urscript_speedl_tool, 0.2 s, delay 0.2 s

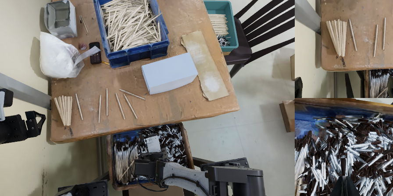R 28 811 -6, -10 89 44, 96 -3 28, 4. L -362 465 74, -6 89 44, 99 -1 15, 98. Camera 760, 0 96 29, 100 0 0

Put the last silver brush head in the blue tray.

speedl(in_tool([-0.039, -0.039, 0.064, -0.01, 0.00, -0.01]), a=5) # right
rq_move(255) # right
speedl(in_tool([0.000, 0.000, 0.000, 0.00, 0.00, 0.00]), a=5) # left
rq_move(0) # left
